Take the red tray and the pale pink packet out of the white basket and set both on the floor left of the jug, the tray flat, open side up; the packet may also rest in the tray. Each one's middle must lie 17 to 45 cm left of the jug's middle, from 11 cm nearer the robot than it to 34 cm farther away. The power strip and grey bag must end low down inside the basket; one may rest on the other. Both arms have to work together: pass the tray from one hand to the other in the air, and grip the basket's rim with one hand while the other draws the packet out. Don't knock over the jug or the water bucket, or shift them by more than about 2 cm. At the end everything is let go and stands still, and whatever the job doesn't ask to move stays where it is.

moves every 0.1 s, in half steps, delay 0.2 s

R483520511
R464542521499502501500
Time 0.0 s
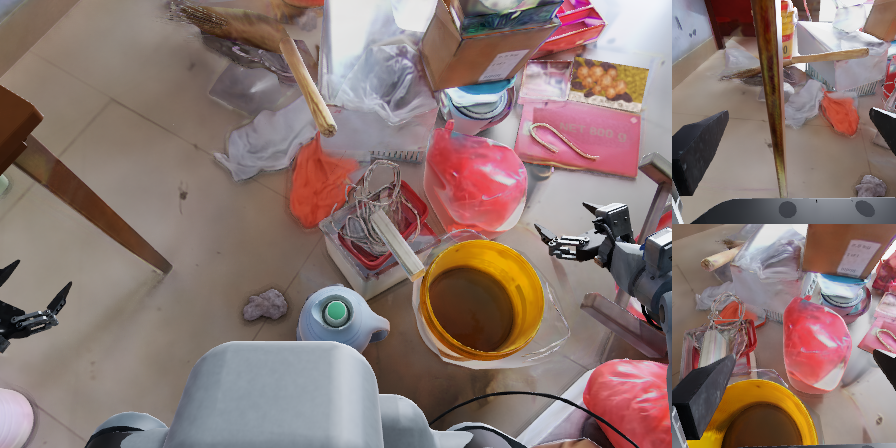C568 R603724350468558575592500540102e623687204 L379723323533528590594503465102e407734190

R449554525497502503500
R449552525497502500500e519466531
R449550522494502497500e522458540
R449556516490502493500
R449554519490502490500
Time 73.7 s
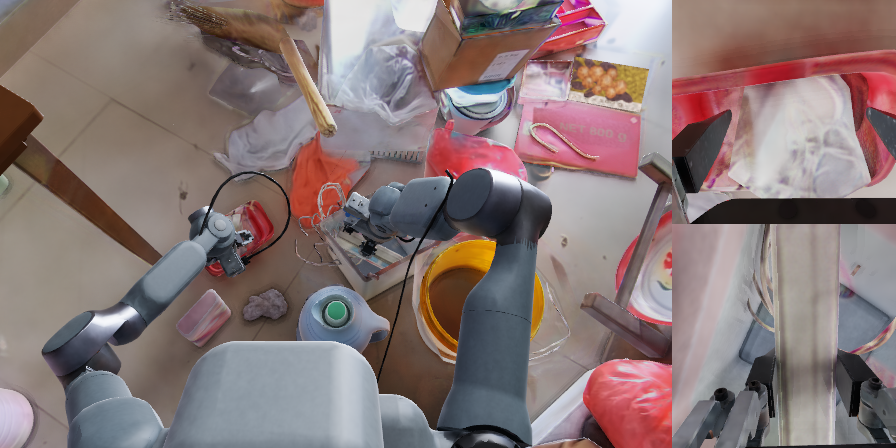C568 R523830366489599505548501588037e563676328 L433848372496598521414508449098e396737284

R503536500e504538496 L501512501
R500534500 L503510503
R501534496 L504508501
R500528497 L501508501
R500516500 L503504500
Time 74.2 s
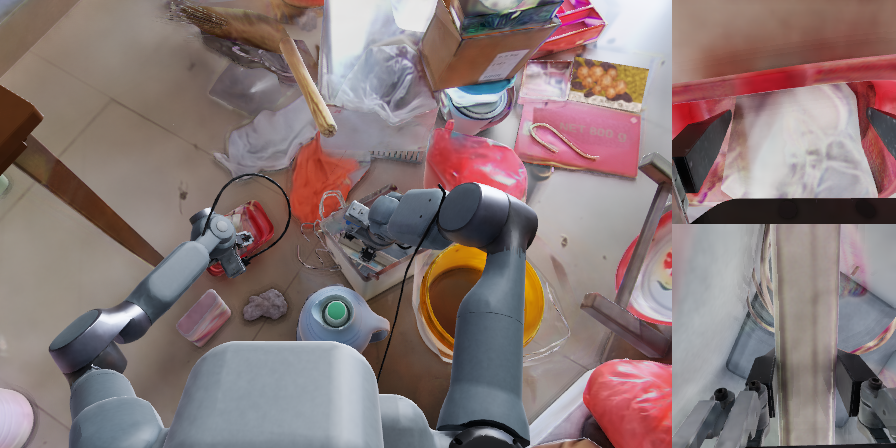C568 R524839366489599505548501588037e562685328 L432851373496598521414508449098e398738285

R501514499 L503504500
R501514499 L503506500
R501516496 L503506500
R500514497 L503506500
R501514499 L504504501
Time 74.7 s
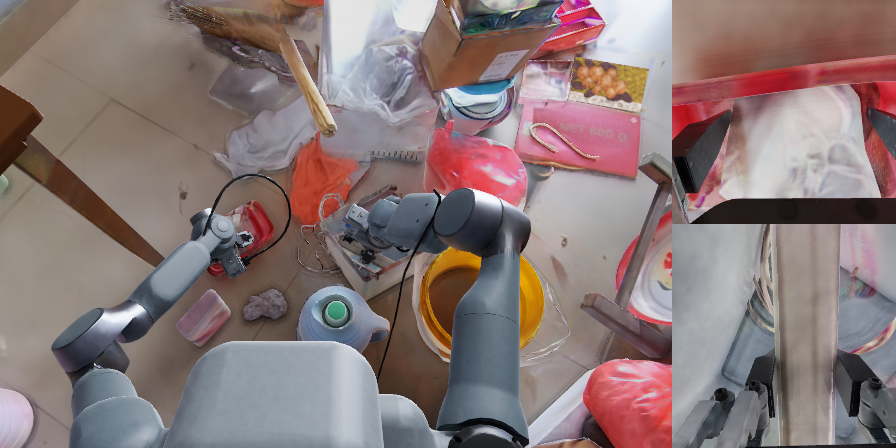C568 R523843366489599505548501588037e561690327 L432852373496598521414508449098e399738285

R501514499 L504504499
R503514497 L503504500
R503510497 L504504499501502499460
R501504496 L504502499500502500460
R501502499 L503500497500500500460
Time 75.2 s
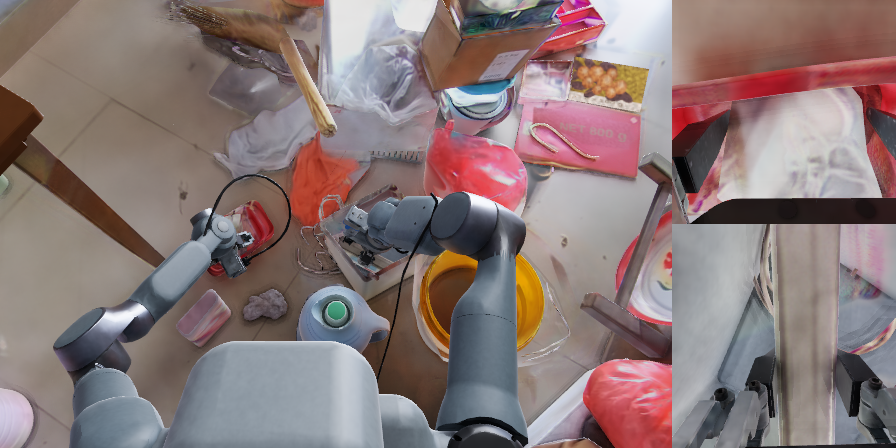C568 R523846366489599505548501588037e560692327 L432853374497598522414508449089e399738285

L503502497500500500460
L503502497500500500460
L501502499500500500460
hold
hold
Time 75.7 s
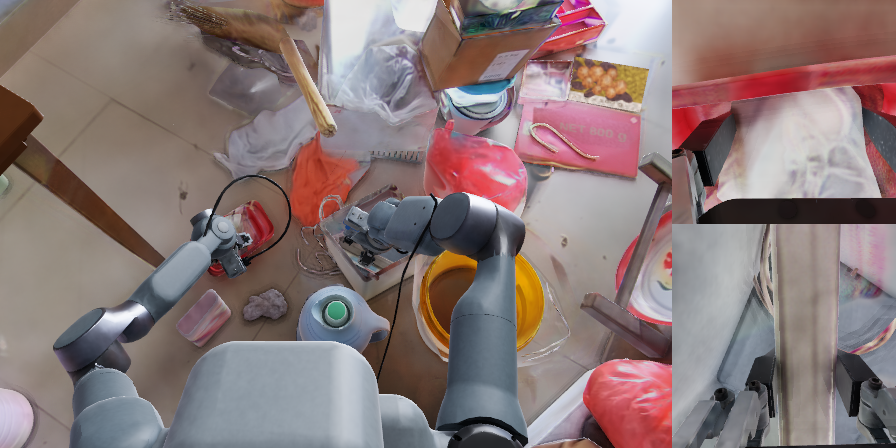C568 R524846366489599505548501588037e560692327 L432853374496598522414508450086e399738285

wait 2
R500498500500498500520 L501484499
R501498499500498500520 L501468499
R501488499500500500518 L501446504
R503480497500500500506 L500430508
R507448496 L506418509
R511420495 L510410510500500497490
R509412497506490500500 L521410513499500493490
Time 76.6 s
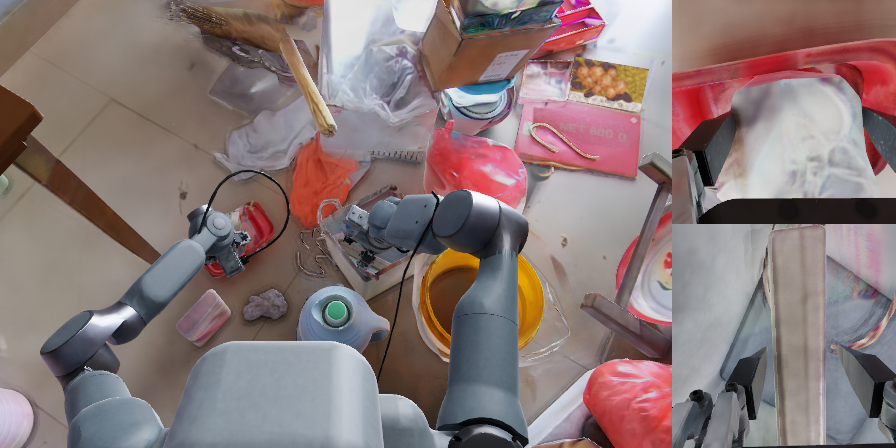C568 R524841366489599505547501588056e562686327 L432842372496598520414507449086e394736284

R503418494510480499500 L525412515497500491490
R499426487511472500500 L534420512494498491490
R500428492516468502500e544438485 L539424512493496487490
R502430493517468500500e548444481 L552430514490494484490
R496432490516468502500 L556436512489492483490
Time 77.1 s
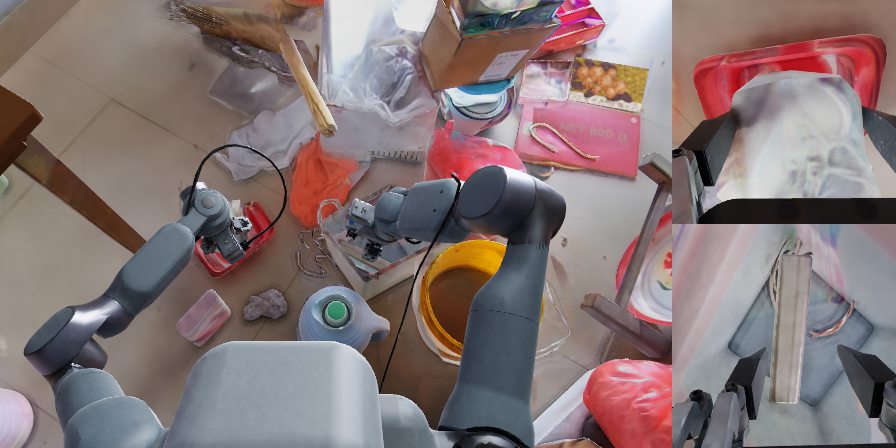C568 R525822367488598512533492594056e568669327 L438824372502599515416510446086e391732286

R490428493517466503500 L566440514488492481490
R500430492516468502500 L563446514485490481490
R503432492517468500500 L568446515485490479490e516470548
R500430494518466502500e529444472 L566448514485488479490e510462548
R502432493516468502500e532446469 L556450515486488483490
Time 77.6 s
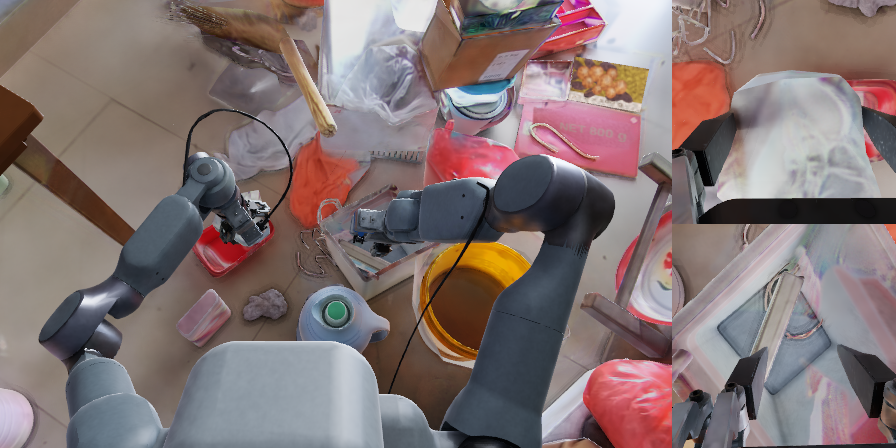C568 R524803367480595525501475597056e577652322 L458809373521598501423517438086e398730294

R501434496516468502500 L562450512483490483490
R501434499517468500500 L569448511483490480490
R507436499517468500500 L566448514485488479490e518468539
R506438500518468502500 L565450512483488480490e512462538
R507440502518468502500 L558452514483490483490
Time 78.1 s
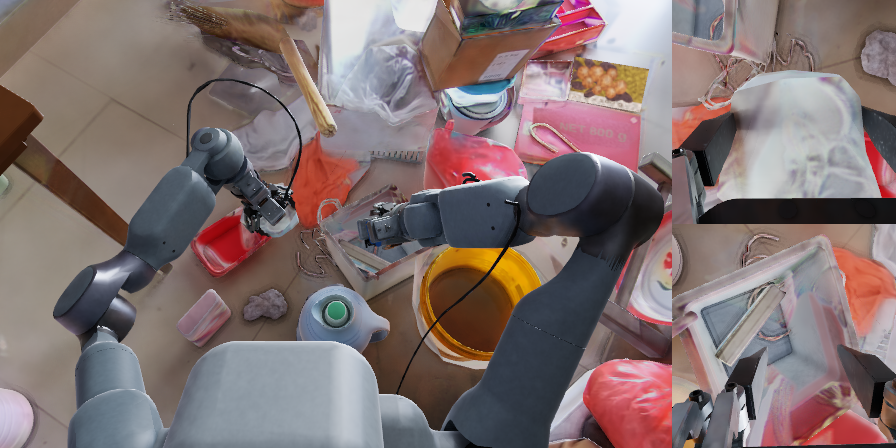C568 R524785367471590532472460587056e582639314 L477797373540591489433520428086e404726303

R510442502517468500500 L565450512483488480490
R510444504517468500500e530470462 L566450511483488480490
R511444506517468500495e535474461 L565450512483488480490e521472530
R510444507517470503495 L569448511482488478490e519468531
R508444509518470502494 L561454514483490483490
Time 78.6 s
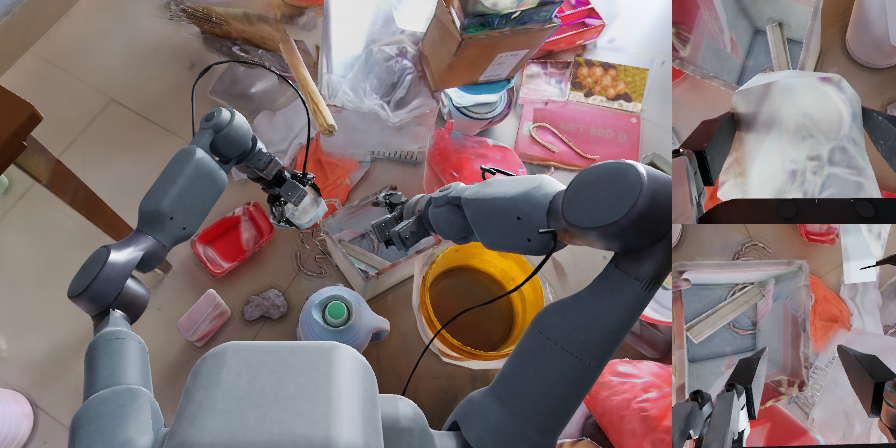C568 R525771368460584535448447567055e587629306 L495785374558579479444519419086e411722310

R511444509518468502500 L566452511483490480490
R510444507518468502500 L568448510483488480490
R514444512518470502500 L565448512483488480490e521482519
R513442510517470500500 L569448511482488478490e522478520
R511442512518470502500 L565454512485488481490
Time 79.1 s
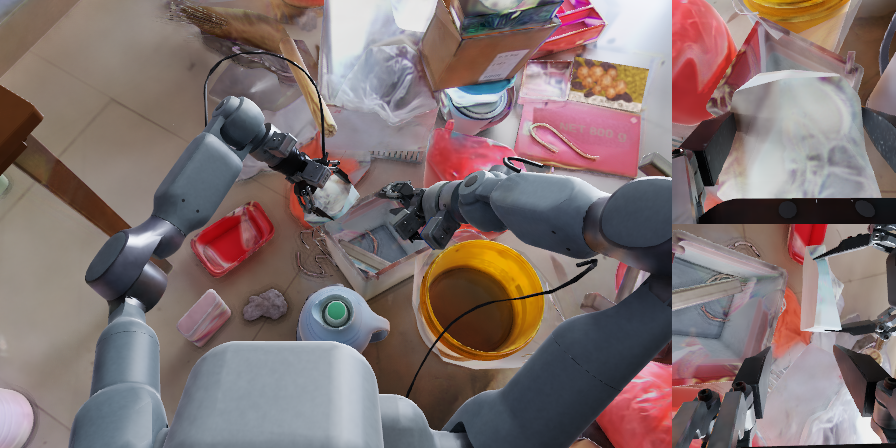C568 R527758369449578535434438543050e593625298 L511774375571565474454516413086e418719315

R507464510511482500500e523500478 L535474508492494489490
R507490504e516504490 L508490506
L494496506
L497494506
L497494506
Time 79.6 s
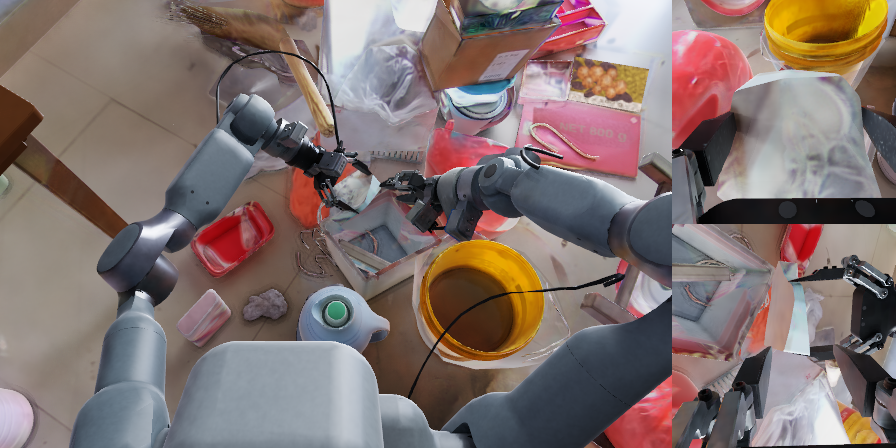C568 R529749371443575533429435526050e597623293 L522767376579555473460512409086e422717317

L499496504
hold
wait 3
R486520511497500500500
R471538519494500500500
R464550523494500500500
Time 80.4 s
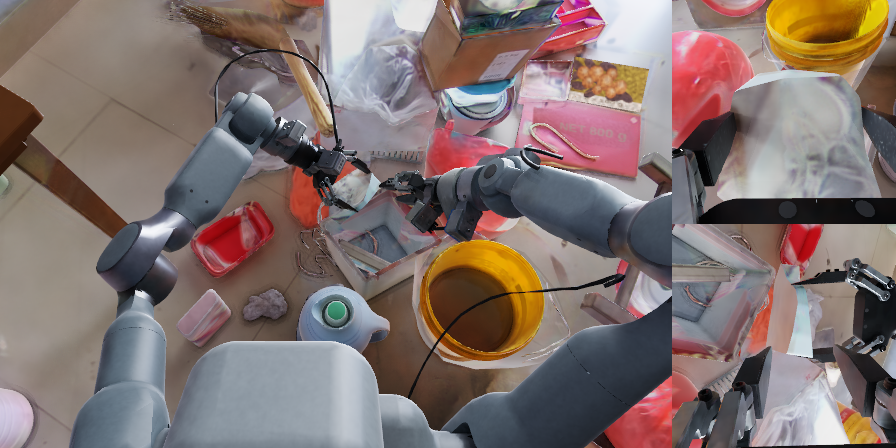C568 R528750371443575533429435526050e596624294 L521767377579554473460513409086e422716317

R466550525494502500500 Le486476508
R468548525 Le483472511
R471546522 L493508501
R476538518
R479532515
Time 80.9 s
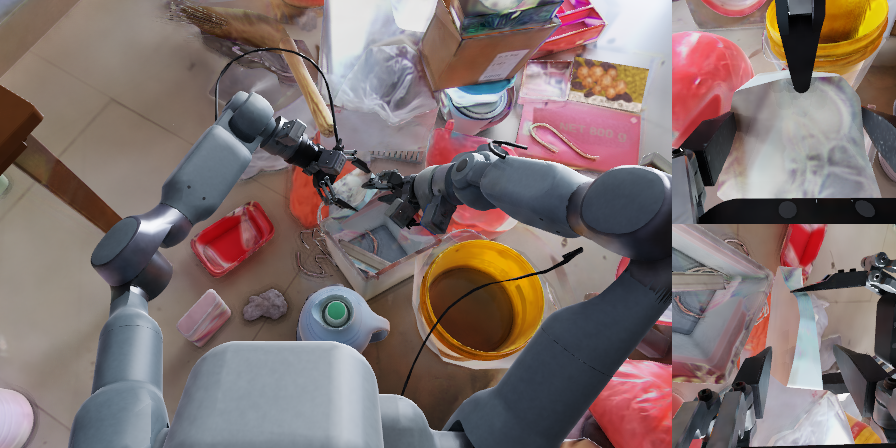C568 R519761376443577529429436529050e590630305 L521766377579555473460513409086e420713319

R488516511503500500460e500518511 Le489478508
R497506506503500500460e506510503 Le489478508
R500500503500500500462 L494504500
R499500501500500500479
R499500501500500500480
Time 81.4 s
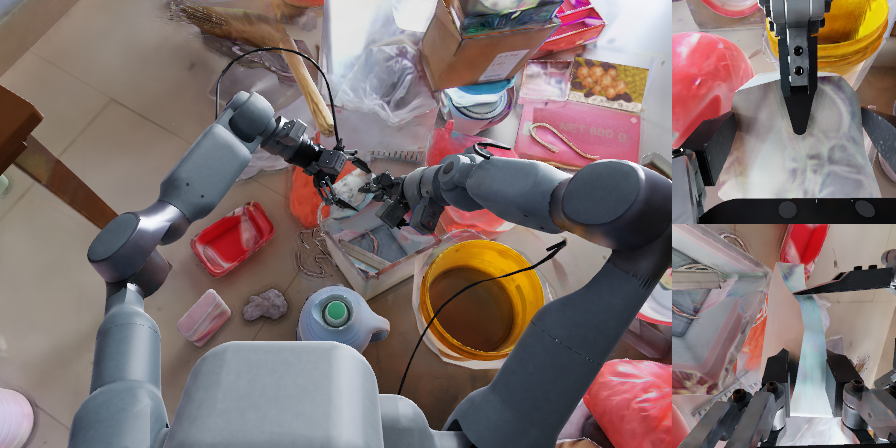C568 R516766378443577530429436528022e588635309 L521766377579554473460513409086e420711319

R500500503500502500480
L499500501499500501516
L497498503499500501516
L490494504500500500514
L486488505500500500505
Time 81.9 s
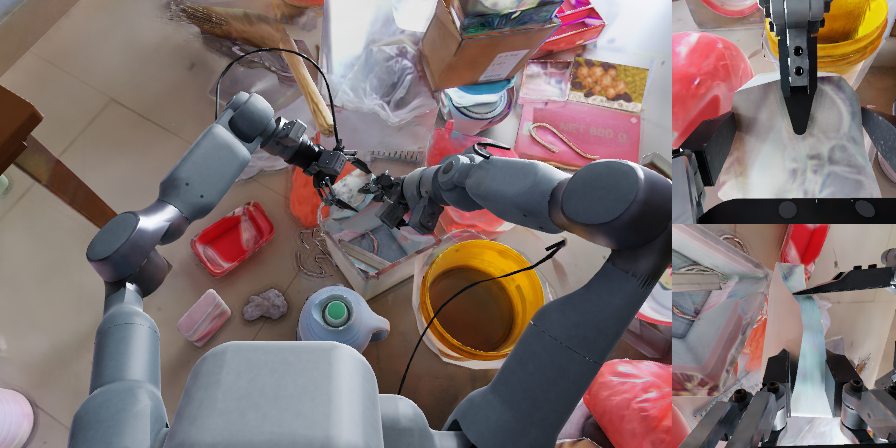C568 R516766378443577530429436529022e587635309 L521766377579555473460512409096e418710320

L463478513e474470505
L447470517499498501500e469460508
L427492523498496510500
L428506517496494510500
R506500500494514497490 L435518513494494511500
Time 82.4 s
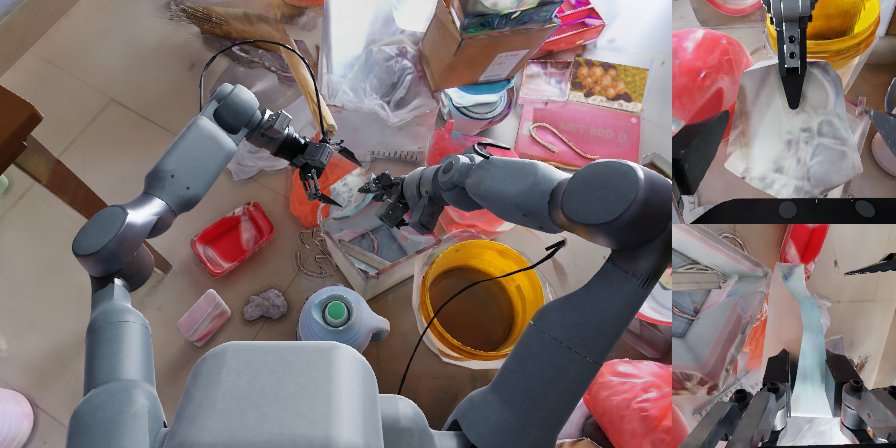C568 R516766378443577530429436529022e587635309 L512763380579556473461512409101e415706320

R511500497487528496490 L435526513494492514500
R504500493492516497490 L463518508496494510500
R503500492492518497490 L483508503e494478506
R511502495487528496490 L492504500497500503500e497476508
R509498492483532494490 L484508504
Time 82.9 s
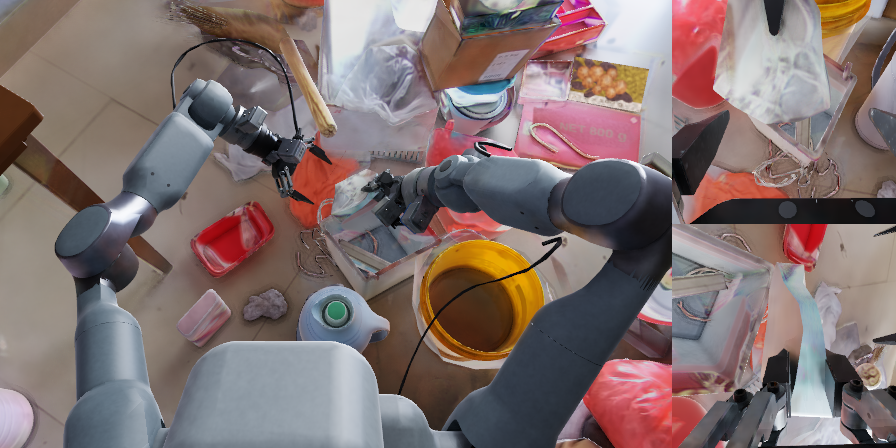C568 R518766379450580533433440543022e587633309 L499767382575561475465505407101e410704320

R510500493483532494490 L487504504500498503500
R509498494486532494490e499494496 L491504503
R510500493486532494490e500496497 L493504501497498503500
R507498493485532495490 L494504500e500480506
R510498496486532494490 L493504501e498478507
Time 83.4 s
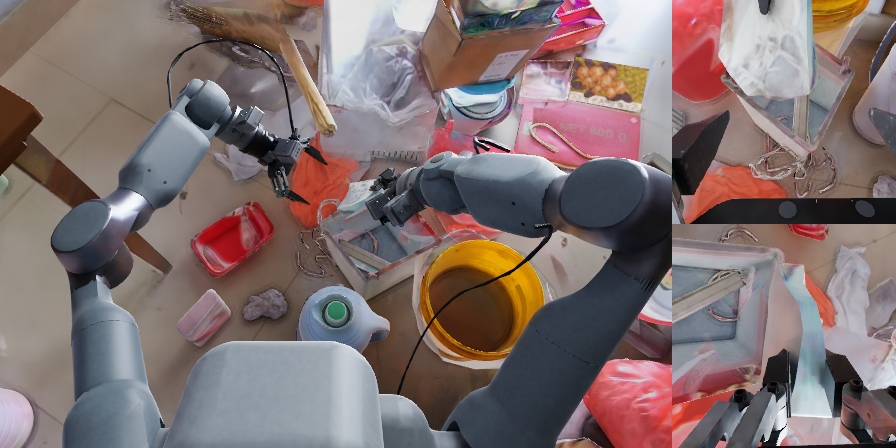C568 R522767378465587535447451569022e585630308 L496768383574562475465504406101e409701320

R510498496486532494490 L489506503
R510500496486532494490 L491504503500498503500
R511500497486532494490 L494502503
R511498500486532494490 L496500501
R513500499485532495490 L496500501
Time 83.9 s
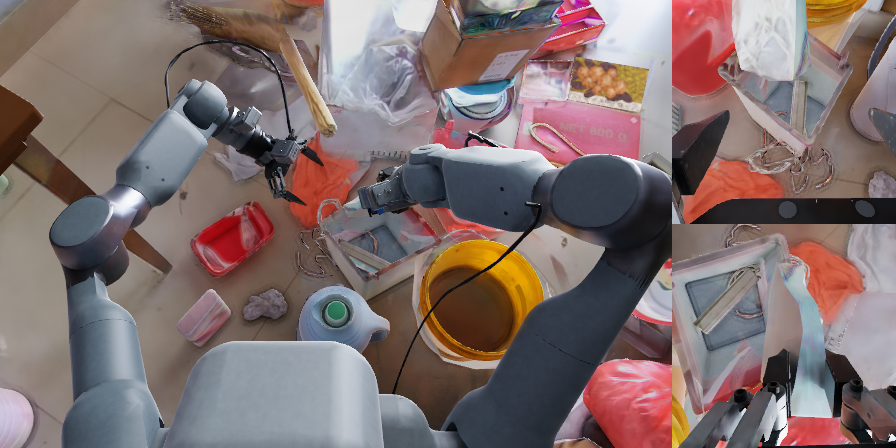C568 R527767377482593531472465590022e581629309 L494770383573563475466502406101e408698321

R510500499485532495490 L496502501499500501500e501480507
R513502499485534493490 L496502501e501478507
R511500500486534494490 L493504501
R511500500487530496490 L499500501500500503500
R511500500487528496490
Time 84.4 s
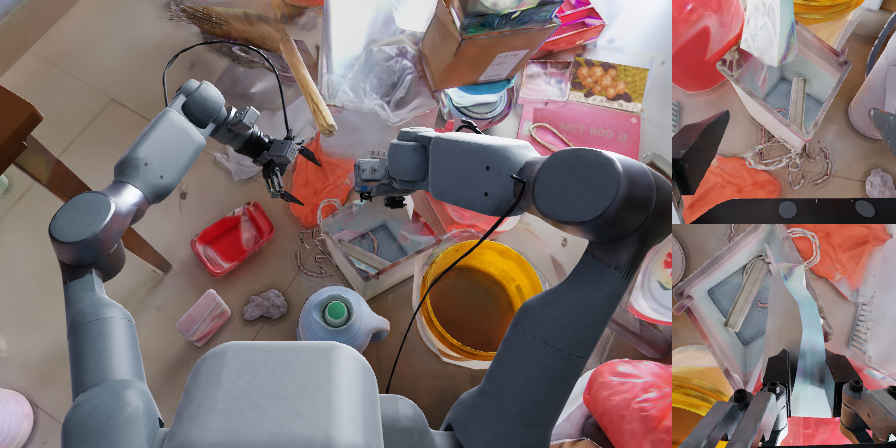C568 R530767376495598521500479598022e576629312 L492771383573564475466501406101e408696322

R506502500490520496490e463492511
R506502500490520496490e457490511
R514500500489524494490 L501500499
R517500503493522496490 Le500482506
R508502503497510497490e479496504 Le500482506
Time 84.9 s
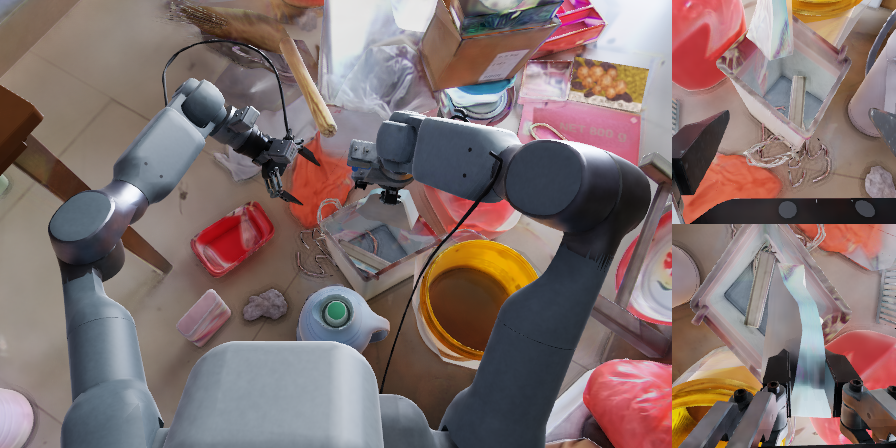C568 R533767376502599511522489597022e570628314 L492771383572564475466501406101e408695322

Re480492502
hold
hold
hold
hold
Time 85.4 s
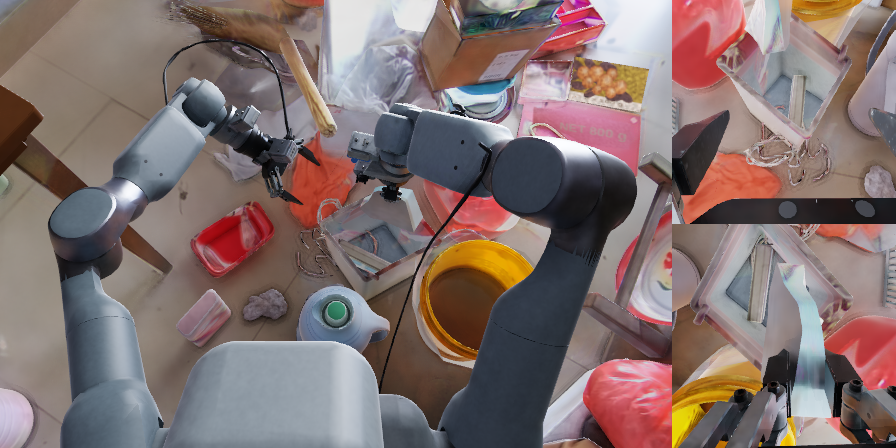C568 R534767376504599509526490596021e566628315 L492771383572565475466501406101e409693322

hold
hold
hold
hold
R500528500500500500504
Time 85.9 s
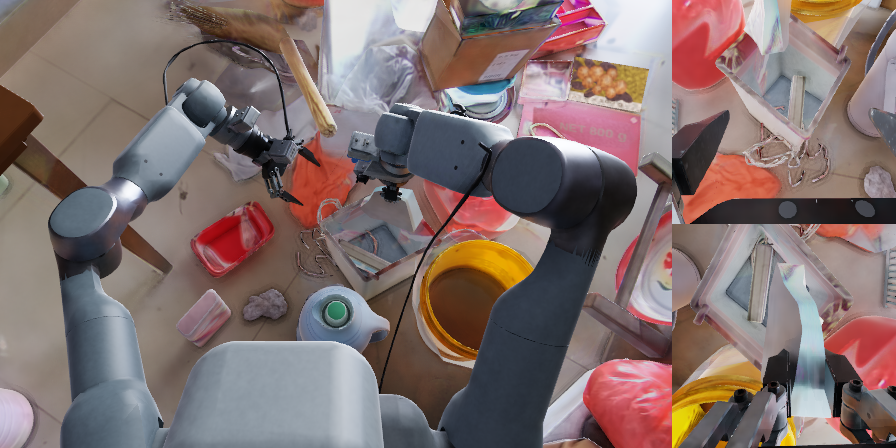C568 R534767376504600509526490596021e566629315 L492771383572565475466501406101e409693322

R501556501
R501574499
R501572501
R501570504e480544525
R501572501e480546525
R503572500
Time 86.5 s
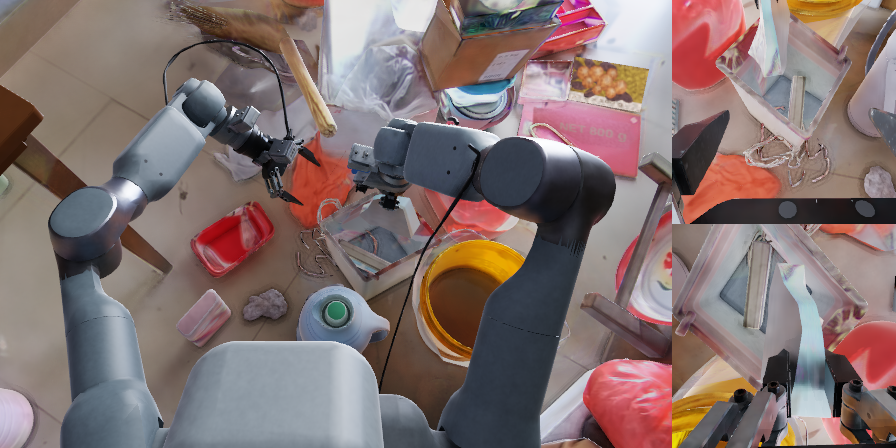C568 R534782377504600509526490596021e565639321 L492771383572565475466501406101e409693322

R503572500
R500572500
R500572500
R501570499
R501570499
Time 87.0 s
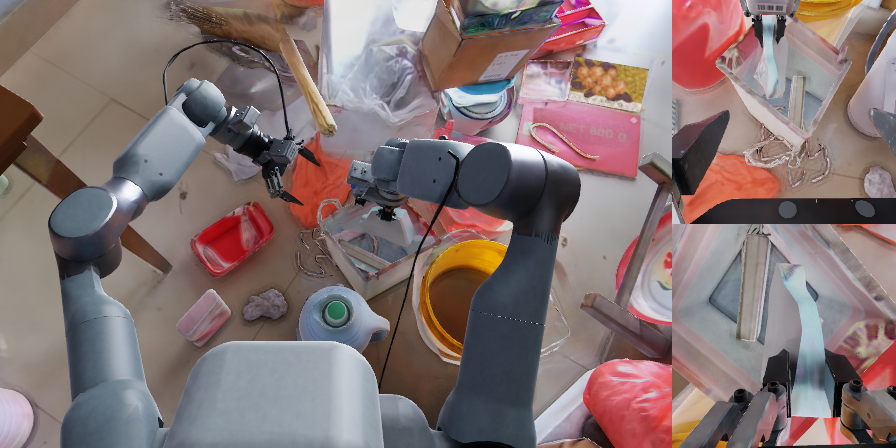C568 R534798377504600509526490596021e562650325 L492771383572565475466501406101e409693322

R501572501
R500572500e504568510
R501544501e510546504
R499536499
R499538504
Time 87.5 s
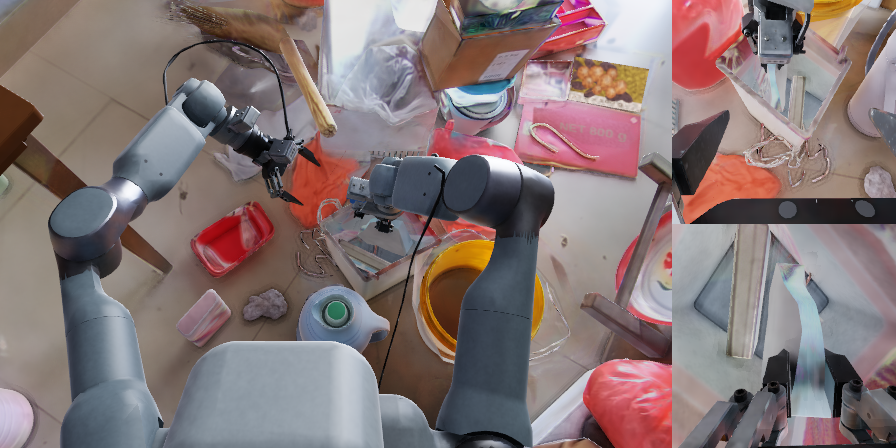C568 R534816376504600509526491596021e560665328 L492771383572565475466501406101e409693322

R499534499
R499528499
R500526503
R499528499
R499518499
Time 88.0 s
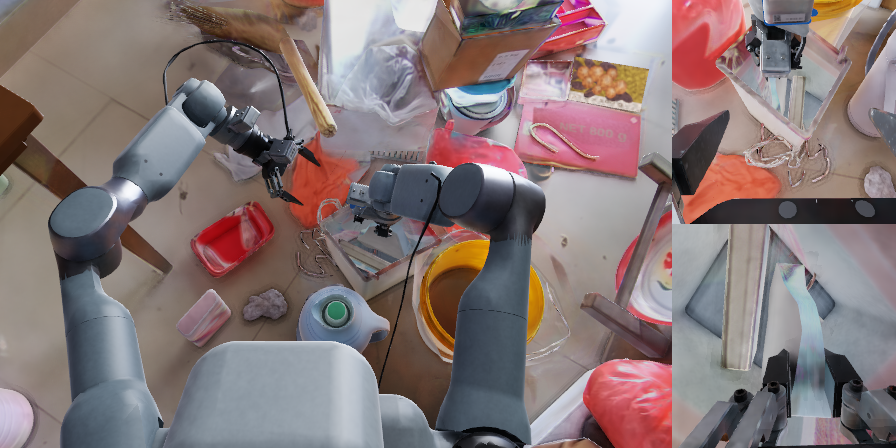C568 R534823377504600509526490596021e560671329 L492771383572565475466501406101e409693322

R500514500e507518499
R501516501e507520499
R499518499
R499516499
R497516500
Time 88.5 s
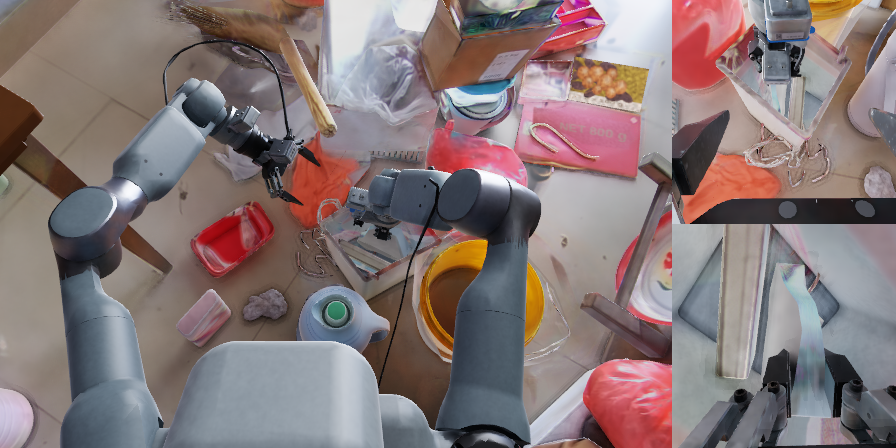C568 R535827377504599509526490596021e560676329 L492771383572565475466501406101e409693322

R496514499
R496508499
R496502499
hold
R496502499
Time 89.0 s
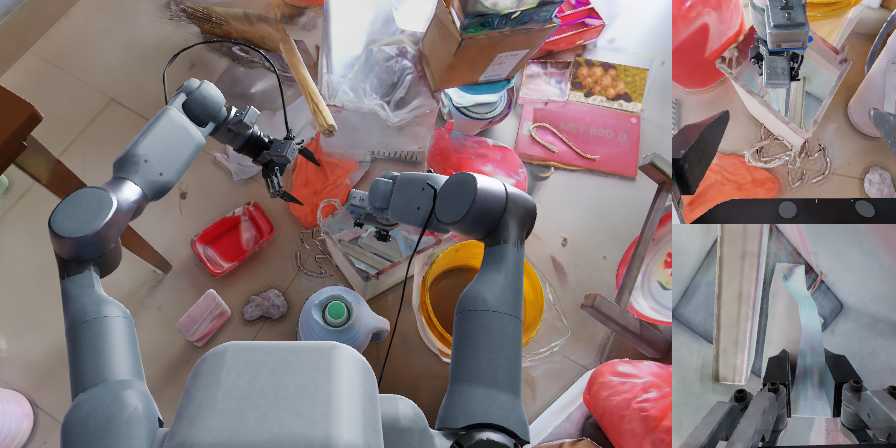C568 R535829377504599509526490596021e560678329 L492771383572565475466501406101e409693322

hold
hold
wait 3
R500498500501500499522
R500496500501500499522
R500488497500500500517
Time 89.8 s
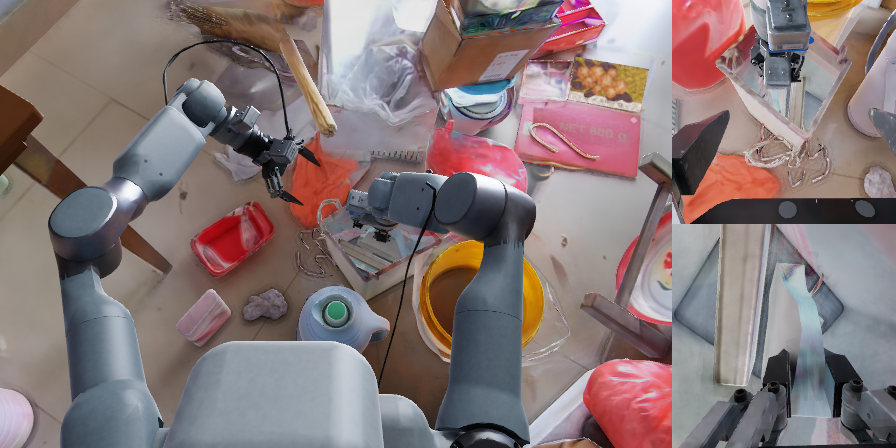C568 R534830377504599509526490596023e560678329 L492771383572565475466501406101e409693322

R500478500
R501454499
R500434497
R499412499
R499398496
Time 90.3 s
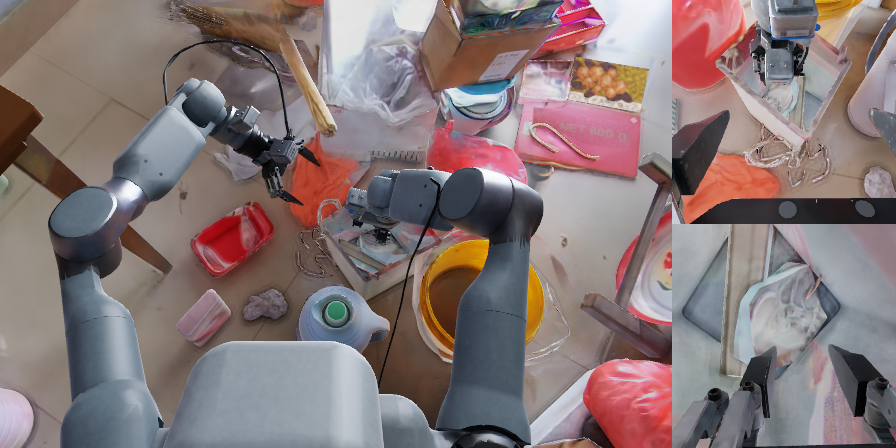C568 R534821376504599510526490596042e562670328 L492771383572565475466501406101e409693322

R503390492
R506390486
R512392480
R513392476
R519396468
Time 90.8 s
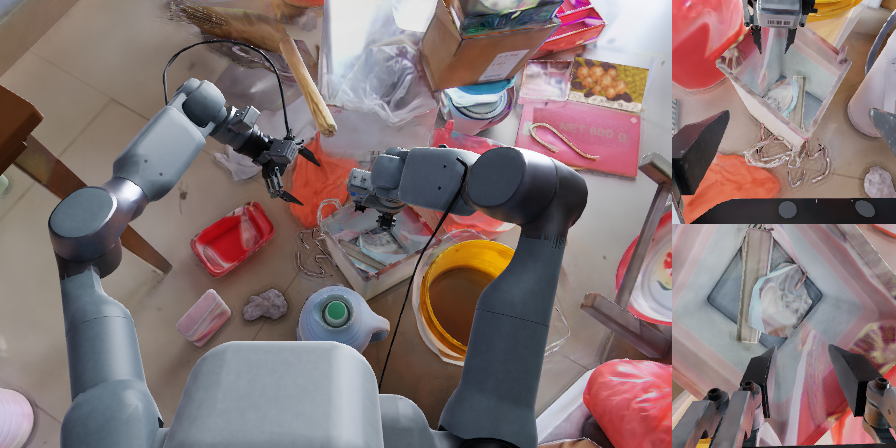C568 R535795375504599510526489596042e567648323 L492771383572565475466501406101e409693322

R525398462e508400451
R532402455e501398443
R535400455
R523442469
R510482487
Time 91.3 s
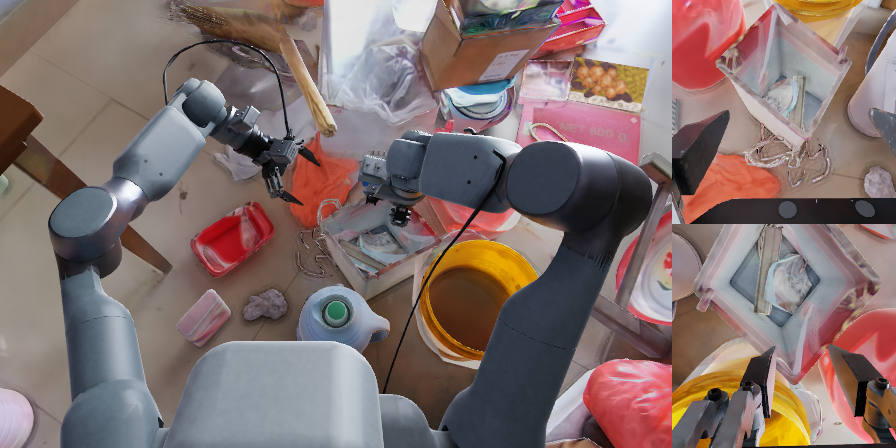C568 R539772367504599510526489596042e571629314 L492771383572565475466501406101e409693322

R504502493
R506502497
R504500499
hold
hold
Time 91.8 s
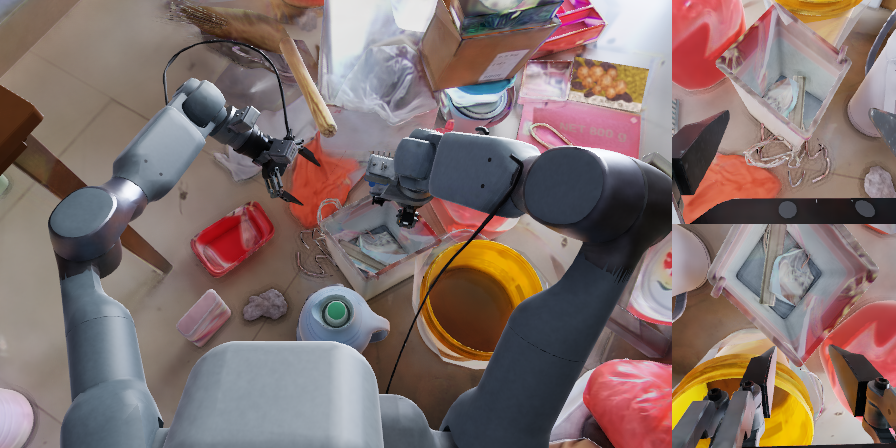C568 R541767364504599510526489596042e573623309 L492771383572565475466501406101e409693322

hold
hold
hold
hold
hold
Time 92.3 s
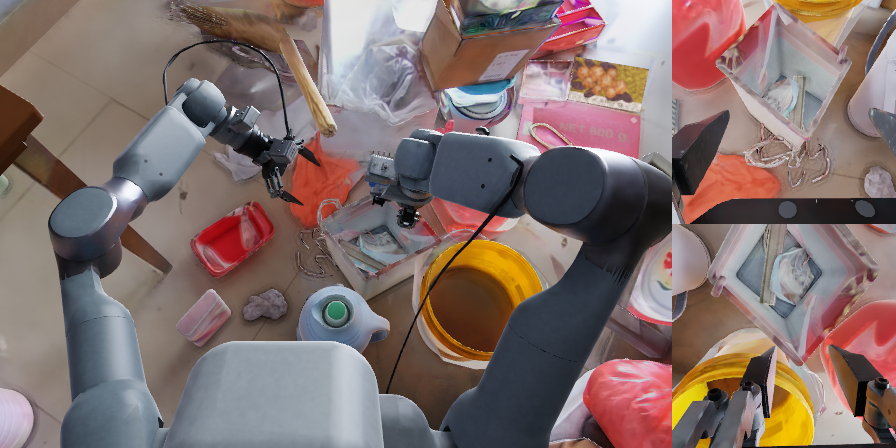C568 R541767364504599510526490596042e573623309 L492771383572565475466501406101e409693322

hold
hold
hold
hold
hold
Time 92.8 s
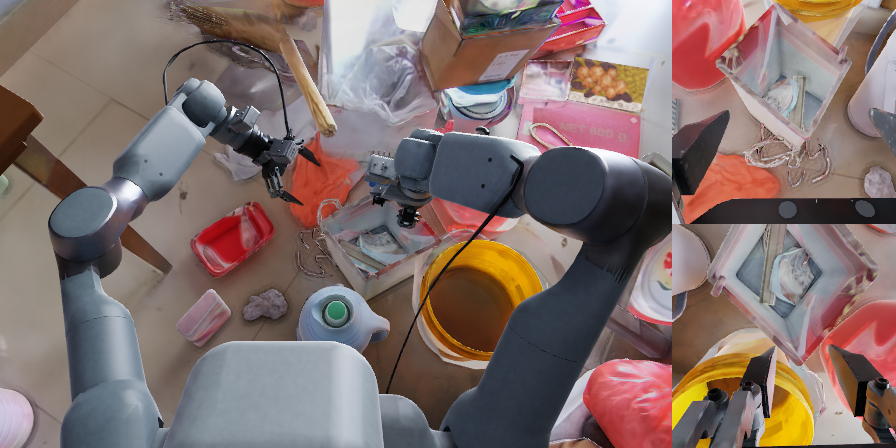C568 R541767364504599510526489596042e573623309 L492771383572565475466501406101e409693322

hold
hold
hold
hold
hold
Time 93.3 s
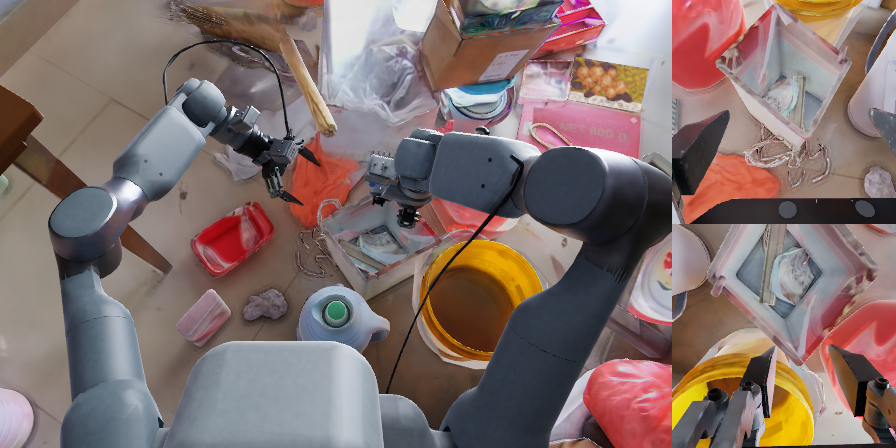C568 R541767364504599510526489596042e573623309 L492771383572565475466501406101e409693322

done
